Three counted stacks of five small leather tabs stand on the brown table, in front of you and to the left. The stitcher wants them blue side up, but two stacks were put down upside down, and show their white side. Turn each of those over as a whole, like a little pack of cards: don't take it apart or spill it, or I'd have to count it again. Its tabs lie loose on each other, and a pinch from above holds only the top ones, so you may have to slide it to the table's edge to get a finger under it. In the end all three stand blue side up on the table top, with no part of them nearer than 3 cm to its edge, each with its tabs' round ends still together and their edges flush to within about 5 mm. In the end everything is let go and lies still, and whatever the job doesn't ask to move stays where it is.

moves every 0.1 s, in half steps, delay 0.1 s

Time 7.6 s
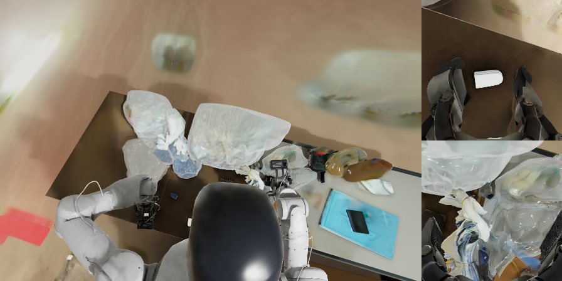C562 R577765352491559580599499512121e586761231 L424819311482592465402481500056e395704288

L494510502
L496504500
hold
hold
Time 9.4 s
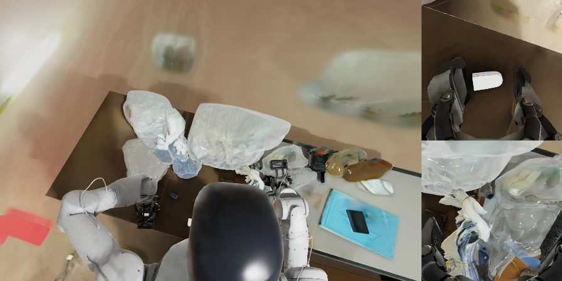C562 R577765352491559580599499512121e586761231 L424820312482592464402480499055e397702292

L498504500
L498504500
L498504500
L498504498
L498504498
L498504500
L498504500
L498504498
L498504500
L496502498
L496500498
L490500499
L486500497e502488506
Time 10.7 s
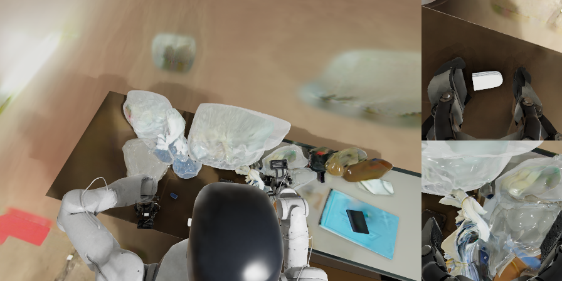C562 R577765352491559580599499512121e586761231 L423820312482592465402480499055e398701292

L482500495500492502500e500486504
L480500495500486502500
L480500495500482502500
L478500495500480502500
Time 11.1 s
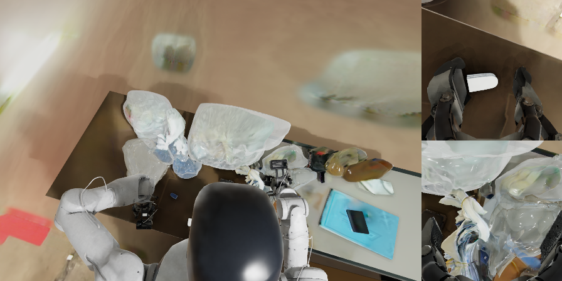C562 R577765352491559580599499512121e586761231 L421820311485592463402480491056e397700291

L480500495500480502500
L480500495500478502500
L482500495500480502500
L480500495500482500500
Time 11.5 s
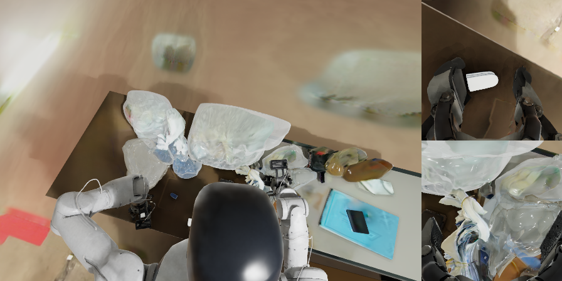C562 R577765352491559580599499512121e586761231 L418820309490592461405480478056e394700288

L482502493500480500500
L482502493500478502500
L481500491500480502500
L479500491500480502500
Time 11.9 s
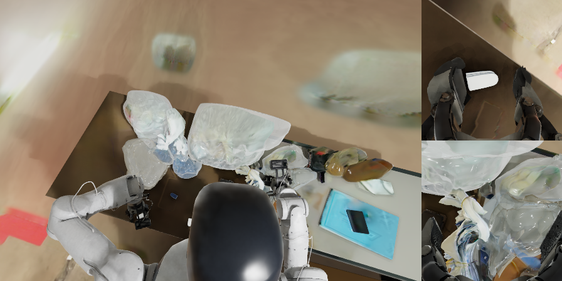C562 R577765352491559580599499512121e586761231 L415820308496592460408480465056e392700285

L481500489500478502500
L481502489500478502500
L481500489500480502500
L481500487500480502500
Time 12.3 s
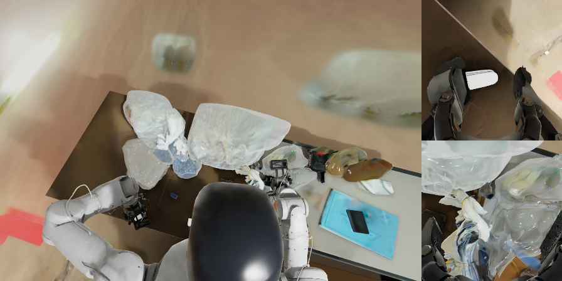C562 R577765352491559580599499512121e586761231 L413820306501592460415480452056e389700282

L483500487500482502500
L487500489500484500500e494490494
L491502491500488500500e498490500
L490500493500494502500
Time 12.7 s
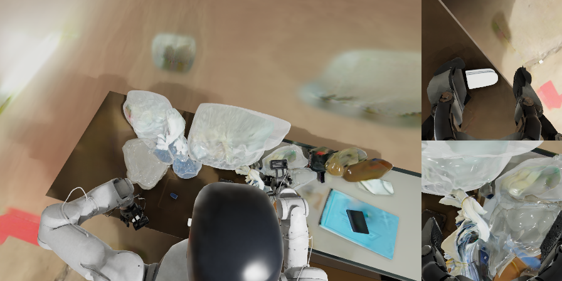C562 R577765352491559580599499512121e586761231 L411820304507592461421481442056e388699280

L492500496
L494500496
L494500496
L494500498
L496500498
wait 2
L496500496
L494500494
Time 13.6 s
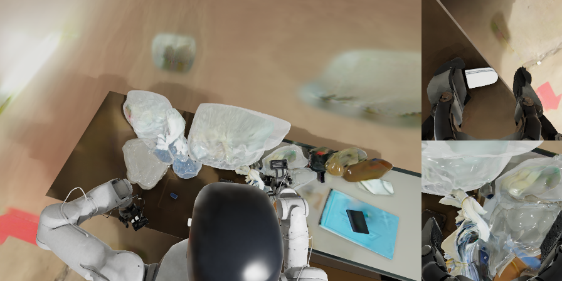C562 R577765352491559580599499512121e586761231 L410820304506592461422480441056e387698279

L492500493
L491500491
L493502490
L496502494
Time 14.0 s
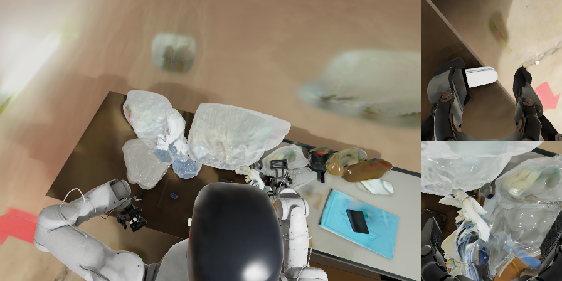C562 R577765352491559580599499512121e586761231 L408820302506592461422480441056e387698278

L504500500
L508498504
L508498504e507494514
L508498504e507494514
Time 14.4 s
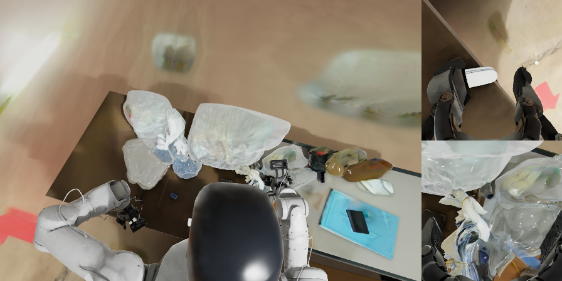C562 R577765352491559580599499512121e586761231 L408820302506592460422479440056e387698278

L506498504
L506500506
L508500506
L508498504
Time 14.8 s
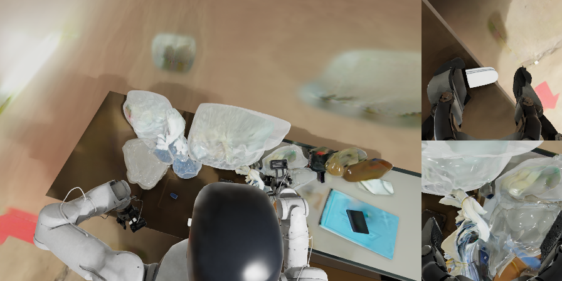C562 R577765352491559580599499512121e586761231 L408820302505592460422479441056e387697280

L504498504
L504500502
hold
hold
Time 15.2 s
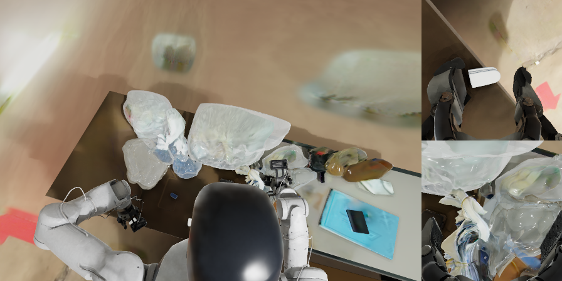C562 R577765352491559580599499512121e586761231 L408820303506592461422480441056e387697280

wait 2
L500490500
L500480500
L496474498
L494472494
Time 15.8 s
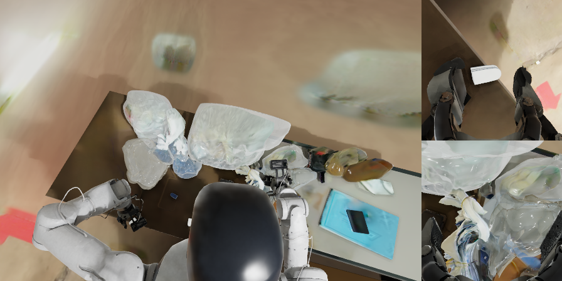C562 R577765352491559580599499512121e586761231 L409817303506592461422480441056e386695277

L491484487516492493500
L489498481529486484500
L484502471545480475493
L486502473556476471493
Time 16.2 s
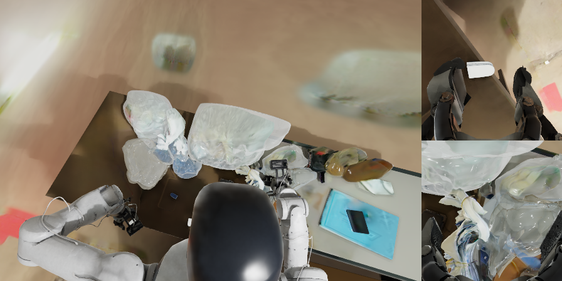C562 R577765352491559580599499512121e586761231 L407815302519597483425503434053e380691264

L486500467558472468493
L486502467558472468500
L486502473558472468500
L489506477552474473500
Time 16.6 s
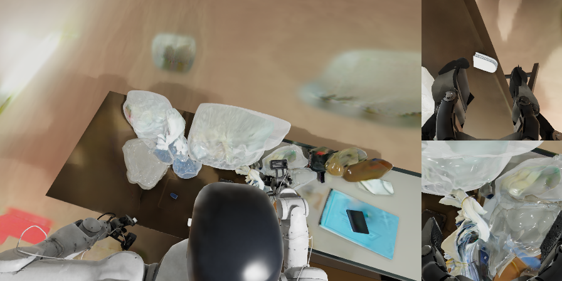C562 R577765352491559580599499512121e586761231 L407814301541584534446553434047e377688249

L489510479531484484500
L495516480529486482500
L500512502549480475500
L503524486535486482500
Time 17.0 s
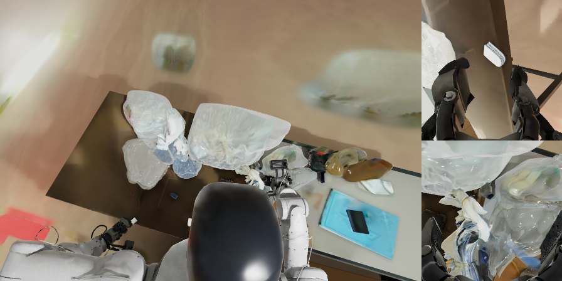C562 R577765352491559580599499512121e586761231 L406813302547562563464578449047e378695253

L501524484525486484500e507580421
L493514488517488491500e504550428
L485508489512490495500e503530444
L479504485504492500500e502514466
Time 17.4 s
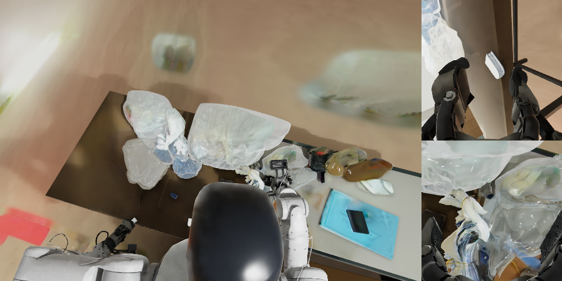C562 R577765352491559580599499512121e586761231 L408816302547551572473586457047e380705250

L487504489
L496500496
hold
hold
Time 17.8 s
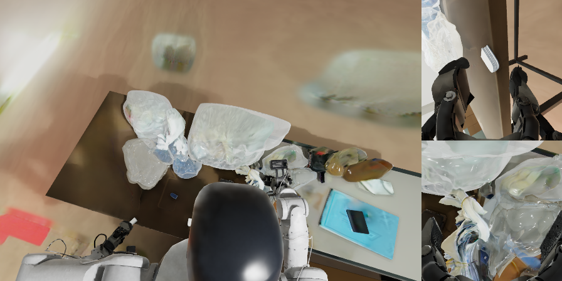C562 R577765352491559580599499512121e586761231 L406816300546552572473586456047e380706247

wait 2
L502502506
L507502510
L511500519
L516502525
L515502523
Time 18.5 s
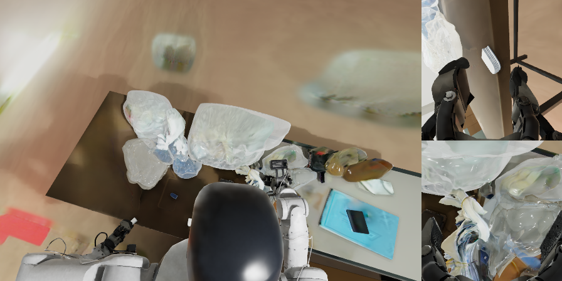C562 R577765352491559580599499512121e586761231 L407817303546552572472585456047e380706247

L515500517
L509500509
L506500504e501504490
L504500502502502500460e501504490
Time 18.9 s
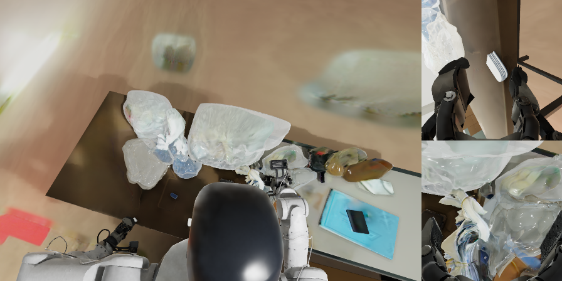C562 R577765352491559580599499512121e586761231 L409817306546552572472585456047e380706247

L502502498500500500460
L502502498500500500467
L500502500500500500487
L500500500500500500493
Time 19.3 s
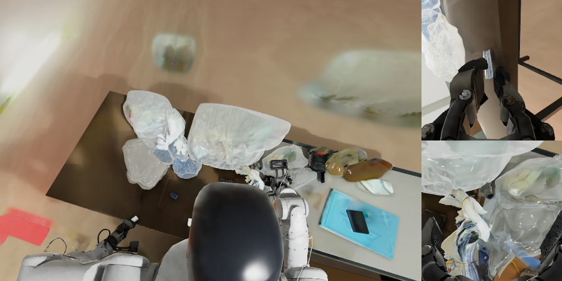C562 R577765352491559580599499512121e586761231 L409817305546552572472586456007e380707246

L502500500500500500494
L500500500500500500494
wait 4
L500492500
L500482500
L498476502489490481494
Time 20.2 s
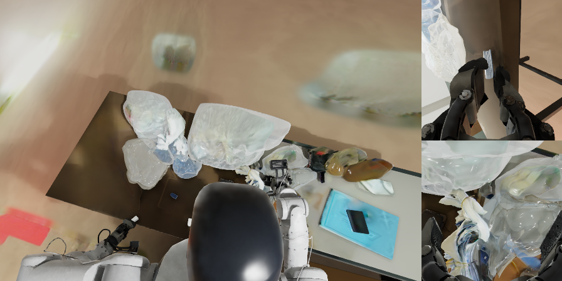C562 R577765352491559580599499512121e586761231 L409815305546552572473586456007e380706246

L500478506480478463494
L503482510471468446494
L505488512464462430494
L503488514459456422494
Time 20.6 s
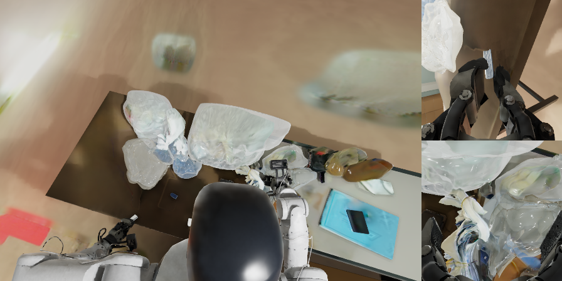C562 R577765352491559580599499512121e586761231 L410813306549549572516576437007e379703247

L501490514459454420494
L501490512461458424494
L501494510462458428494
L499494512462458430494e501506486
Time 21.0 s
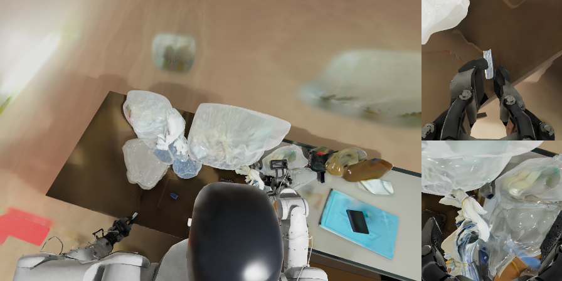C562 R577765352491559580599499512121e586761231 L410811309551542575571528436007e379704246

L503496512462460430494e501506486
L499500510462462432494
L499506510460464432494
L499510512458464430494
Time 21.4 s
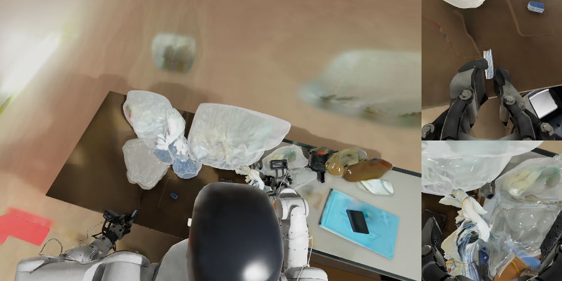C562 R577765352491559580599499512121e586761231 L411811310550539578586467461007e380706244

L501508514458462428494
L501508514458462428494
L503508512460462428494
L503508512460464430494
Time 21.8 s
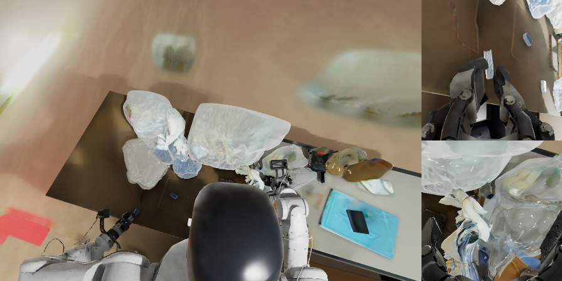C562 R577765352491559580599499512121e586761231 L412813313547537580558419504007e380709244

L505508510460466432494
L503504510473476450494
L504502506482484465494e505512486
L502502502491494485494e503506484
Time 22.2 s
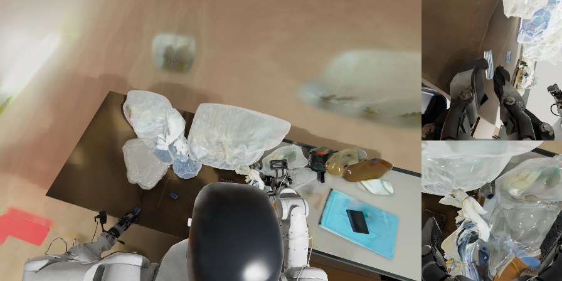C562 R577765352491559580599499512121e586761231 L413813315546537581522407530007e381711245

L496500500
L496502498
hold
hold
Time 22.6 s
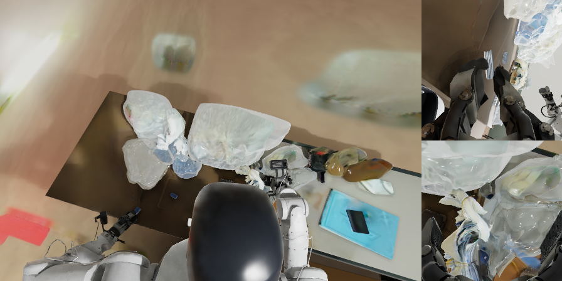C562 R577765352491559580599499512121e586761231 L413813315546537581520407531007e382712243

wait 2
L500506500
L500508500
L500514500
L500518502
L500514502
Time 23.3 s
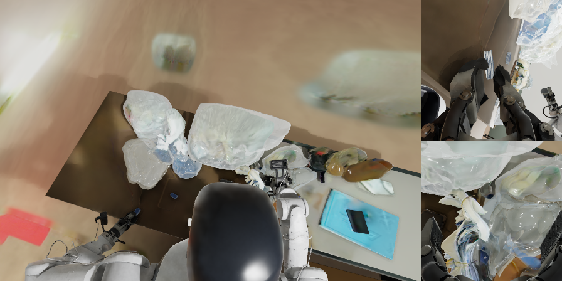C562 R577765352491559580599499512121e586761231 L412816315546537580520407531007e382714243

L500510502e507516484
L502508500500498500514e505510484
L500506498498498500508
hold
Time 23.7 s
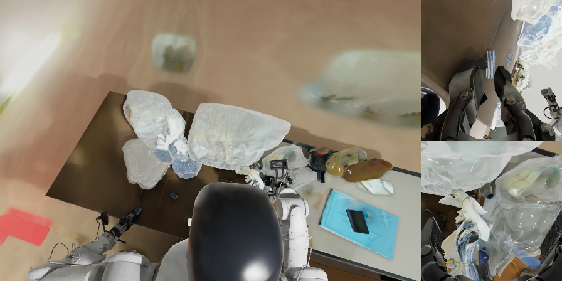C562 R577765352491559580599499512121e586761231 L413817315546537581520407532016e383716241

hold
hold
hold
L502500504492500506508
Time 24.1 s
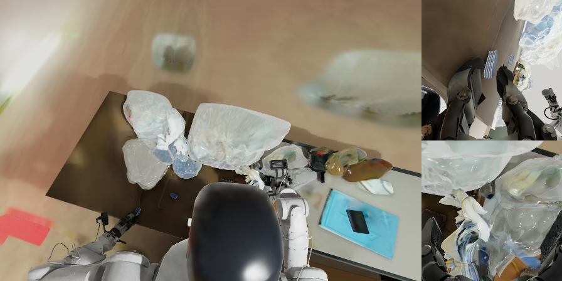C562 R577765352491559580599499512121e586761231 L412817315546538581520407532015e383715241

L504502506485500511508
L504496502490502507505
L500498494
L495500488
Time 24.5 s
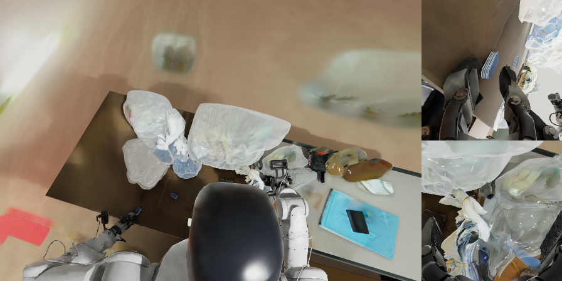C562 R577765352491559580599499512121e586761231 L412818315544545578525411538022e382712242

L493502484
L493502484e501502484
L491502489e501502484
L496502494
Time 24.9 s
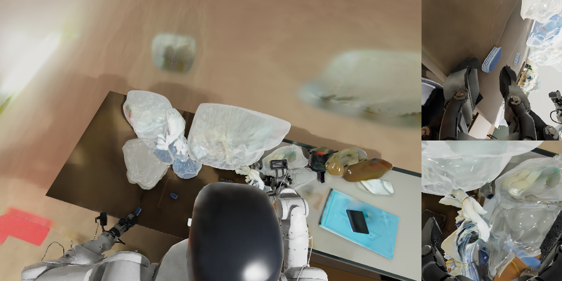C562 R577765352491559580599499512121e586761231 L411818313544545577525411538022e381711241

L498502496
hold
hold
L500488496500500500507
L498478494500500500507
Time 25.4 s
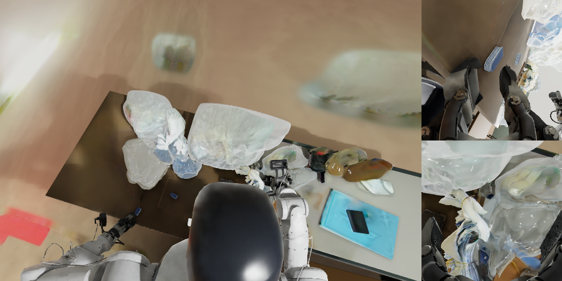C562 R577765352491559580599499512121e586761231 L411817312544546577525411538025e381709241

L511466491503512514515
L529460486504526530512
L555470487505544548510
L573484488506556560505
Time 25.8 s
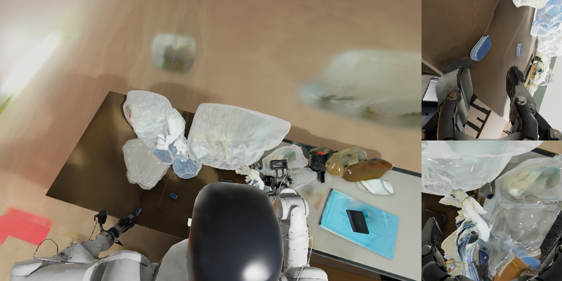C562 R577765352491559580599499512121e586761231 L416812309547555570551419529041e378700244

L582484495508558562506
L584480499508558562500
L584478501508558562506
L586478501510558562500
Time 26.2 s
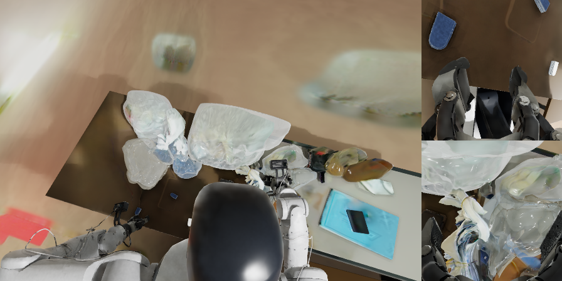C562 R577765352491559580599499512121e586761231 L430811306541575552589455494048e377694247

L590480501510562560505
L598482498507566556500
L602488502504574536500
L604496500497580518500
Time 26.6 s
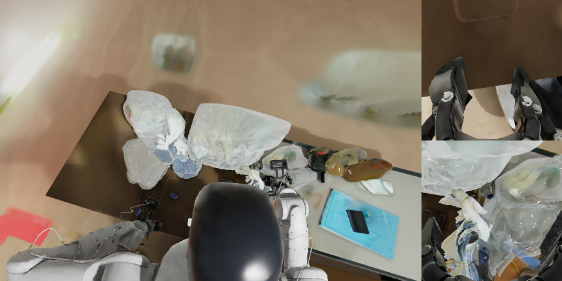C562 R577765352491559580599499512121e586761231 L447810304531588536584493446052e379703248

L592506500493584510500
L590512501488584505500e540594528
L586512503486584503500e553600541
L590512505486584503500
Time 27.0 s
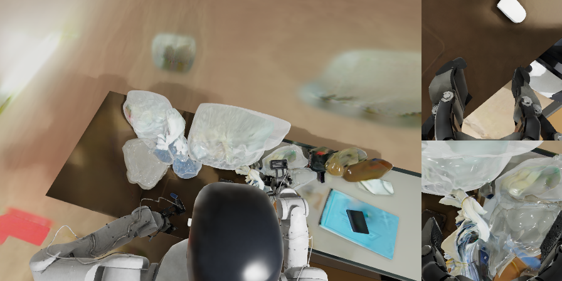C562 R577765352491559580599499512121e586761231 L466812301539592503534489407052e387720255

L585512509488582503500
L585510507490578501500
L560508506492556500500
L540504506496534502500
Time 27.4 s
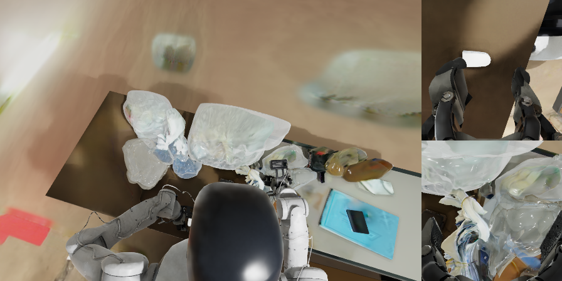C562 R577765352491559580599499512121e586761231 L481814301532591475482481404052e400733268

L514504505498516502500
L508500502e503494516
Le496492508
hold
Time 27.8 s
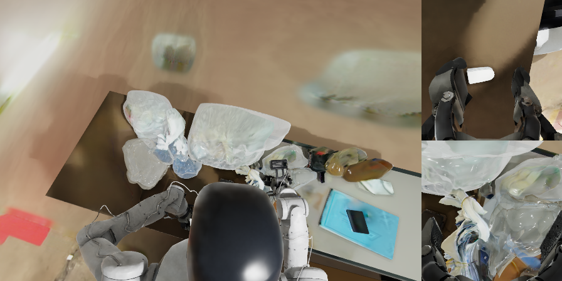C562 R577765352491559580599499512121e586761231 L483815301529592472475480405052e404735273

hold
hold
L496512506500496500500
L493524510500494500500
L494528508
